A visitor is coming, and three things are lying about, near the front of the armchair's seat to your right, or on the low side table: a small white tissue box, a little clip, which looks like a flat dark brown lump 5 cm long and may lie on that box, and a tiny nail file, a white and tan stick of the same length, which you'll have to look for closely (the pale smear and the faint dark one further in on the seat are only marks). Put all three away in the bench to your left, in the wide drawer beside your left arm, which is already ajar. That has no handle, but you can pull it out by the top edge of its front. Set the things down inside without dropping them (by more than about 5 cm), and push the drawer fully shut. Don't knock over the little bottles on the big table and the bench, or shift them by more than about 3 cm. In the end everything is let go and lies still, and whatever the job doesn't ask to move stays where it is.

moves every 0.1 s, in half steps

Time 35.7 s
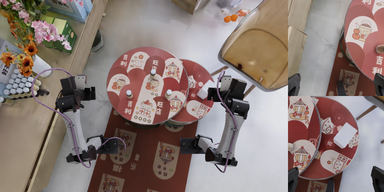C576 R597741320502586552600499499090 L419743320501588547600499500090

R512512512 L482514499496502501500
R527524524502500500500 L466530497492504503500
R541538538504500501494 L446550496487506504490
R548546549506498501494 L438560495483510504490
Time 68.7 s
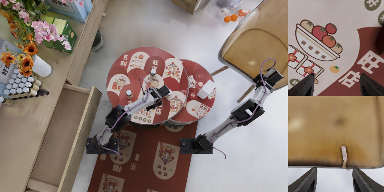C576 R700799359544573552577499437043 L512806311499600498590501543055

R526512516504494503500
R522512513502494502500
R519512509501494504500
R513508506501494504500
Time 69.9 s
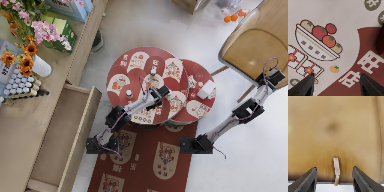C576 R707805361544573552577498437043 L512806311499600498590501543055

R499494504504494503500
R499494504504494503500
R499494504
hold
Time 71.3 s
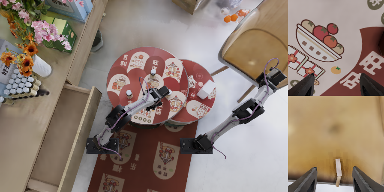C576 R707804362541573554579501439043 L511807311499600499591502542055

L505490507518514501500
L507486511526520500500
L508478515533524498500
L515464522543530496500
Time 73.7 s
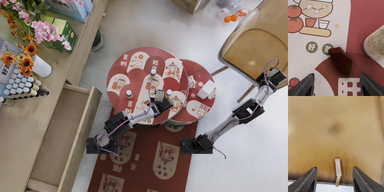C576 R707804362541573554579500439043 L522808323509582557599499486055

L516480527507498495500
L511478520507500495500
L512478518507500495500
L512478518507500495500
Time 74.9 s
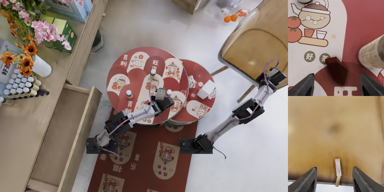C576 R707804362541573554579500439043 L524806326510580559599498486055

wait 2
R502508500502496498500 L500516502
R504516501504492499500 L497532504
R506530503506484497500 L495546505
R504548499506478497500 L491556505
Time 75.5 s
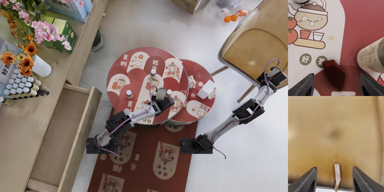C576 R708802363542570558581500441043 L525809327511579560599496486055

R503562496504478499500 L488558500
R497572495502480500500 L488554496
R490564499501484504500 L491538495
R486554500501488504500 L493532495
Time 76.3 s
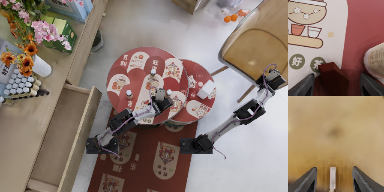C576 R710809363540566564586499448043 L525815328512578561599496486055

R487556494497496508500 L485526490495502503500
R487558494497496508500 L483526490493502505500
R487554492497496508500 L484526488493502505500
R487548492497496508500 L484526488493500505500
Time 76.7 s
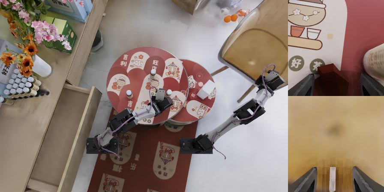C576 R710811363539566564586499448043 L525815329512577562599495486055

R485542492497496508500 L484526486491500505500
R487538492497496508500 L484526486491500507500
R487540492495496507500 L484524486491502507500
R487538492495496507500 L486524486491502507500
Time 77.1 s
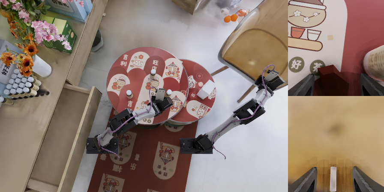C576 R710812363539566564586499449043 L525815329513577563599495486055

R487536492495498505500 L486524486491502505500
R489528492497498506500 L486522486491500505500
R493518493 L486522486491500507500
R491518493495500505500 L486524486491500507500
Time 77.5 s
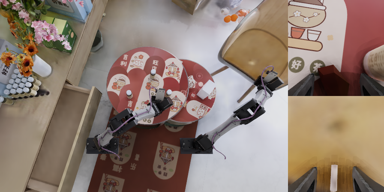C576 R709814363538566565587500450043 L525815329513576563599495486055

R491518493495502505500 L486522486491500507500
R493516493495502505500 L486522486491500507500
R491516493495502505500 L486522486491500507500
R493516493495502505500 L486522486491500507500
R493516493495502505500 L486522486491500507500
R493516493495502505500 L486522486491500507500
R493514493495502505500 L486522486491500507500
R493514493495502505500 L486522486491500507500
R493514493495502505500 L486522486491500507500
R495512495 L486522486491500507500
R495510493 L486522486491500507500
R495510493 L486522486491500507500
R495510493 L486522486491500507500
R495510495 L486522486491500507500
R495510495 L486522486491500507500
R495510493 L486522486491500507500
R497510494 L486522486491500507500
R497510495 L486522486491500507500
R495510495 L486522486491500507500
R495508495 L486516486491500507500
R497506495 L486510486491500507500
R497504494 L486504486491500507500
R497502494 L486504486491500507500
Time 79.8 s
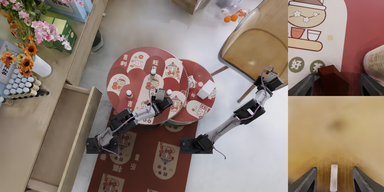C576 R709814363538566565587500450043 L525815329513576563599495486055

R495504495497500504460 L486504486491500507460
R495504495497500504460 L486504486491500507460
R492506499499498504478 L496502483490502503462
R494504501500496502494 L502502482492504501473
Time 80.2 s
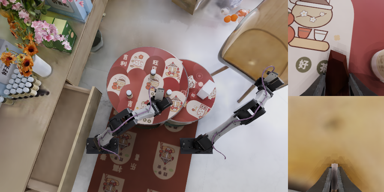C576 R710814362538567564586500448007 L523816329510577563599498487028

R494504501500496502494 L502502482492504501473
R494504501498496500494 L502502486492502501473
R496504501 L499502490494502499490
R496504501 L499502492
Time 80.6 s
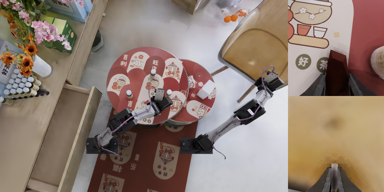C576 R710814362538567564586500448007 L523816328510579561599497487028

R496502501 L499502494
R496502501 L499502496
R496502501
R496502501
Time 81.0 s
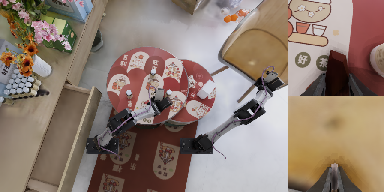C576 R710814362538567564586500449007 L523816328511579560599497486028

R496502501
R496502501
R496502501
R496502501
R496502501
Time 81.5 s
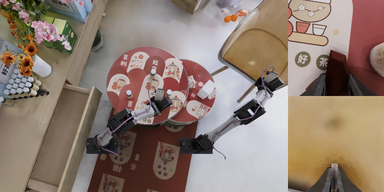C576 R710814362538567564586499449007 L523816328511579560599496486028

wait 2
R496502501
R496502501
R496482501 L498482502
R496464501 L498460502
R484430496500498502494 L489424492
R475398492502496500494 L481386489
R446374484506488497494 L470348486511500495490
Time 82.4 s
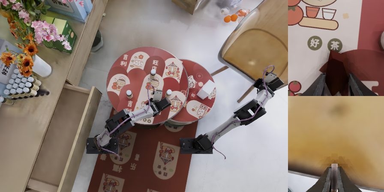C576 R704815357531575559586504450007 L518813322507585551599501485028

R466374499514490488494 L489354505520498489490
R459350504521484479494 L486342502522498487490
R502346533531486466494 L498384514522498489490
R526338546536490461494 L503410519521498491490
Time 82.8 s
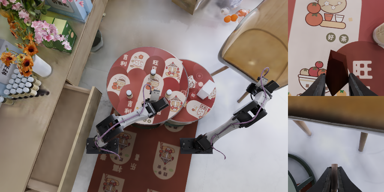C576 R688817348517584551588511453007 L513799318507586551599501484028

R560330565541494453494 L514430528522498489490
R568340564541496453494 L520438531524498487490
R568346564541496455494 L524438534524498485490
R568346564541496455494 L525436536524496485490
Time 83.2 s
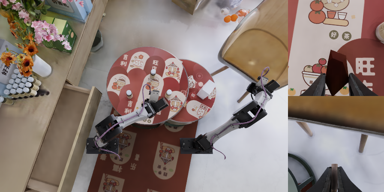C576 R688814349518583553588510454007 L512799317506586550599502484028

R566352562541496455494 L527436536524496485490
R563368557536498459494 L524444532522496487490
R527392536531494466494 L504434517518498488490
R490424515522490475494 L478428499511500493490
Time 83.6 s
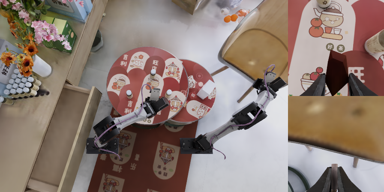C576 R692797353526573563590504457007 L514790320512581558599497485028

R454452496514488484494 L458424484
R458474496510490487494 L454452479
R456486498510488489494 L433486476494502511490
R452492497510488489494 L415512476492504517490
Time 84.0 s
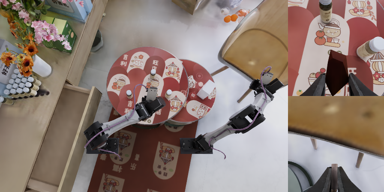C576 R682792350523572566593504463007 L510777318516577562598492484028

R437496489507488491494 L401514474490504517490
R454492496510490489494 L422508483490502511490
R456488500510490487494 L425512488491504507490
R454492498512490488494 L423530487491506509490
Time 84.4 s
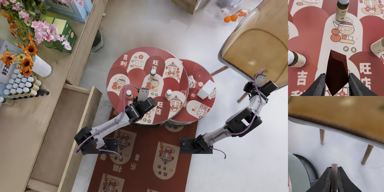C576 R670791347519572567595504468007 L496774317514577562599495484028

R439500489510490489494 L407542487489506509490
R454500498510490489494 L433532491491506505490
R454496500510490489494 L439526491494508501490
R452496499512490488494 L438526493494510501490
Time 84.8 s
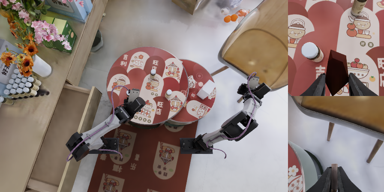C576 R659791344516572568596504474007 L483776316512578561599497484028

R437502489509488491494 L420532493492508503490
R452500495509490491494 L440528494492508501490
R454498498510490489494 L445528492494510501490
R450502495510490489494 L441530492492512501490
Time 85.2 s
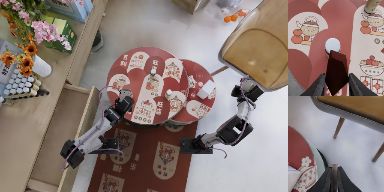C576 R648790341512571569598504480007 L470778316512578561599497485028

R435506489507490491494 L424534491492510501490
R450502495509492493494 L445528492492510501490
R452500497509492491494 L449528491492514501490
R450504493509492493494 L445530490492514499490
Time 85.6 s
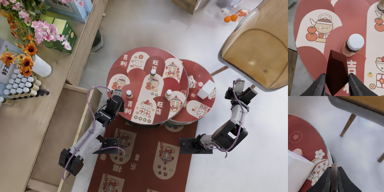C576 R636790338508570571599503486007 L458779316511578561599497485028

R435508489507490493494 L427534490492512499490
R450506493507492493494 L449528489492514499490
R452504493507494493494 L455528490492518499490
R449506491507494495494 L451530489492518497490
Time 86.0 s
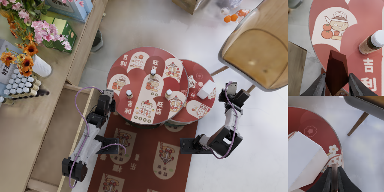C576 R625789335503570572600503493007 L445780316511578562599498486028

R435510485507492495494 L433534487490516497490
R453510491505496497494 L455528488492518497490
R455512490505498497494 L461528489493522495490
R453514489503500496494 L458532486491522495490
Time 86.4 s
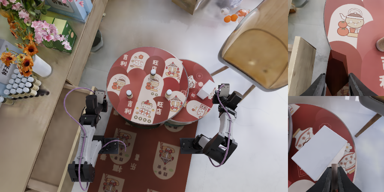C576 R613788332498569573600502501007 L432781316509578562599499486028

R438518481502498498494 L439534485491518493490
R455514488 L461532487491518493490
R456514486502500498494 L467530489493522491490
R452516485500500498494 L461526491495522491490
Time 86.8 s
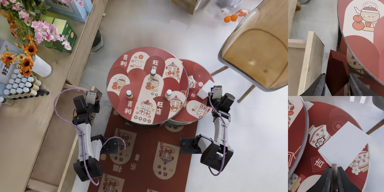C576 R602788329494568574600501507007 L420784315509579560599500485028

R436518481498498498494 L443526492495518489490
R454518485 L460516496497518490490
R458520484498504500494 L463508505501522490490
R454522483498504500494 L457504506503520490490
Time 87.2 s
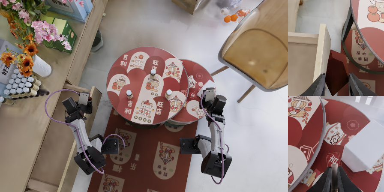C576 R590788325489568573599501514007 L408787314510581558599499484028

R440522480500500500494 L441510504504518488490
R455518488 L457508502504516488490
R459518488500506500494 L461510503506518489490
R455518490500506500494 L457512504506516489490
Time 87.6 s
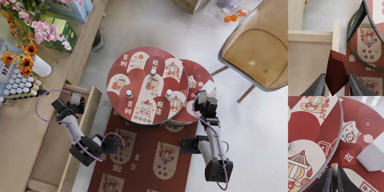C576 R579788321484568572598501521007 L397789313511581557598500481028

R441518486500502498494 L439516504504514486490
R461516491500506498494 L455514504504512486490
R463516493500508498494 L461524503506514487490
R457516492500508498494 L463534503506514487490
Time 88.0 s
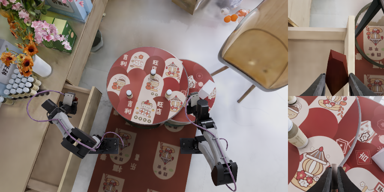C576 R567788318479569570596501528007 L385791313512582557598500479028

R441516488502506500494 L451548503506512485490
R458514494504508501494 L465540503506510485490
R464512499504512501494 L475548507508508487490
R458510500504510501494 L479556509510508489490
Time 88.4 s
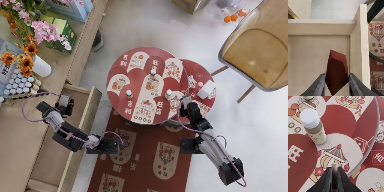C576 R556789313475569568594501534007 L377799312514582555597498477028

R440510496504506499494 L474574511510506489490
R455506504506508501494 L481562509510504489490
R454498510510512503494 L490566511512504489490
R445488515513512506494 L498572512512504489490
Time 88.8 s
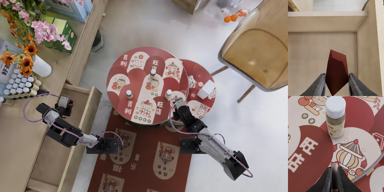C576 R547793308474573563592499539007 L371808313514582555597500476028

R424486512513508506494 L507594507510504487490
R437482519515510508494 L516584502508502485490
R438488528515510510494 L520582501508502485490
R433494529515508510494 L516582504510502487490
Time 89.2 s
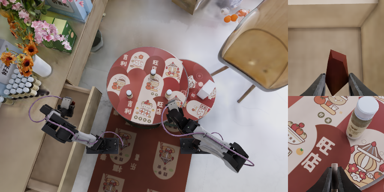C576 R537794305472573562590498543007 L370820313514582555597500475028

R418502525515504510494 L518596502510502487490
R428496524514504512494 L524584499508502485490
R433504535516510514494 L524582499508502485490
R433516543516514514494 L520582503510502487490
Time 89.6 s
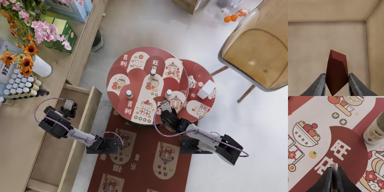C576 R527797305470574560588497547007 L370833313515582555597500475028

R425530544514512512494 L522596501510500487490
R438520540516512514494 L526578500508500485490
R441516544518514517494 L524576499510500487490
R445518547518514517494 L522574501510500487490
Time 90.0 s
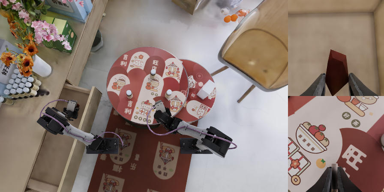C576 R519804307471574561588497547007 L370845314514582555597500475028

R449522545516512514494 L526574500508500485490
R460524541514512514494 L527566498508500485490
R469518536514512514494 L522554501508500487490
R475508533514512514494 L522540501508500487490
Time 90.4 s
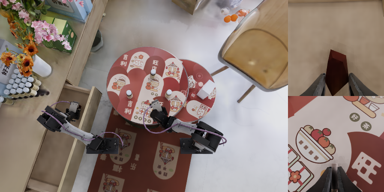C576 R515810309471573561589497546007 L370853314514582555597501475028

R482510528514510512494 L524538499508500485490
R486510526514510512494 L531536496506500483490
R488514525513510510494 L533538495506500483490
R493514521511510508494 L535534493505500480490
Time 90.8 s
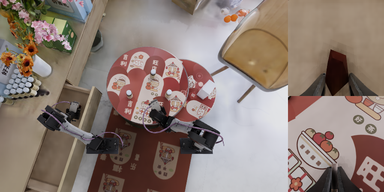C576 R513811310469572562589498546007 L369857314513582556597502475028

R498516518511510508494 L535532493505500480490
R499516518511510508494 L535532493505500480490
R499520518511510508494 L538534491505500480490
R504522515509510505494 L540534489505500480490
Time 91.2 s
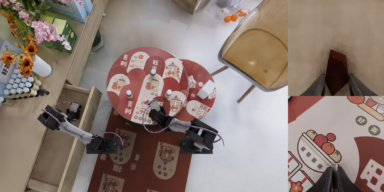C576 R511813311468571563589499546007 L368859314513582556597502475028

R506520513509510505494 L540528491505500480490
R508516513508510503494 L538522491505500480490
R508512513508510503494 L535518493505500480490
R508512513508510503494 L538518491505500480490
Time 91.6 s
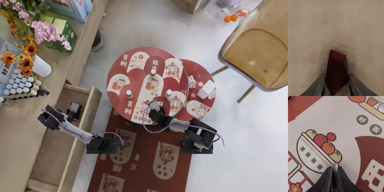C576 R511813311468571563589500546007 L368860314513582556597502475028

R508512513508510503494 L540518489505500480490
R508512513508510503494 L542518490505500480490
R509510511508508503494 L538516489504500482490
R503500510507506505494 L529508494504500486490
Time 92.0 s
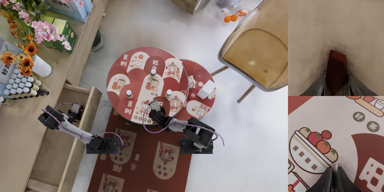C576 R513815312470570565590498543007 L372863314517580557597498475028

R499496508505504505494 L517502496503500492490
R497496504 L508498499
R498498502 L504498499
hold
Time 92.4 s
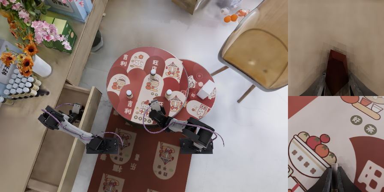C576 R512815313470568567591499542007 L373863313519579559597495475028

hold
hold
hold
R500502498500500500536 L498500500498500500529
R500502498500500500536 L498500500498500500529
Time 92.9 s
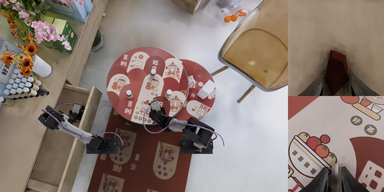C576 R512815313470568567591499542029 L373863313519579558597495475042

R500502498500500500525 L498500500498500500525
hold
hold
L496500501
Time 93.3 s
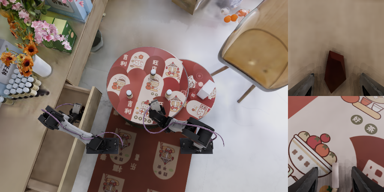C576 R512815313470568567591499542041 L374863313520579558597494475055

L496500501
L496500501
hold
R500476500 L498478500
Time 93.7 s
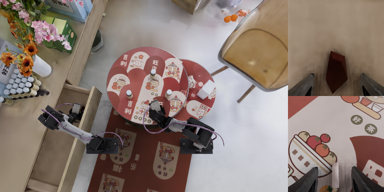C576 R512815313470568567591499542041 L373863313520579558597494475055

R500454500 L498456500
R521420497494506499505 L498416500498498502500
R537390497490514499505 L494384503495494503500
R565380495480526495511 L494362503490490503500
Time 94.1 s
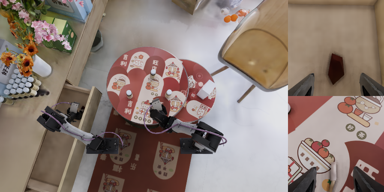C576 R514803312470568567592502539047 L372850313518580558597495477055

R592392489471536488509 L500356500486486500500
R611434487470538482512 L511376493482486496500
R613468484474536480508 L520398489481486491500
R609486483480534481505 L523418483479488489500
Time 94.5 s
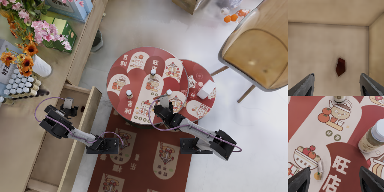C576 R526790312483575565597502522061 L370829315512583555599497483055

R581488487486526486500 L520446485483490490500
R573478498497528492506 L512436489485490494500
R572470506505530497506 L507426495486490496500
R579466513508534497500 L504408499488490500500
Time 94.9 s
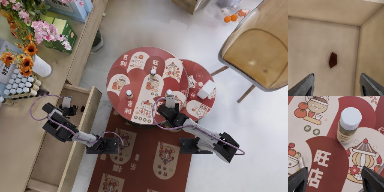C576 R536789312495577564600499509066 L372819313513586549599492488055

R567472509508528497500 L500422500492492501500
R572484508507528495507 L515426496490490501496
R580492507507530493507 L527428494486490498500
R591492511509534493500 L537416495484488498500
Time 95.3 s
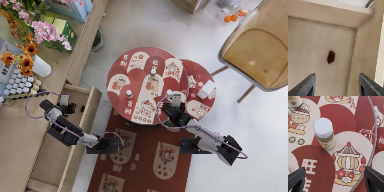C576 R545787314505574567600498495072 L375808313511588546599491493052

R574490508509526495500 L522428499490490501500
R571488510509526495506 L535438497488488500500
R573488510509528495506 L554452491486486500500
R583486514511534495500 L572448494484484500500
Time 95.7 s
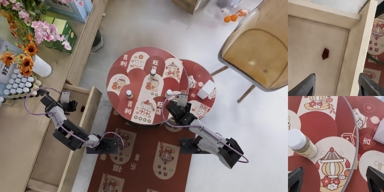C576 R556787316515571569598497481078 L381798314509591541600491497052

R563486509508526497500 L555458494488486502500
R563488509510526497507 L558476488488484500500
R567490511510528497507 L569494485484484498500
R579492513512532498500 L583496485484484500500
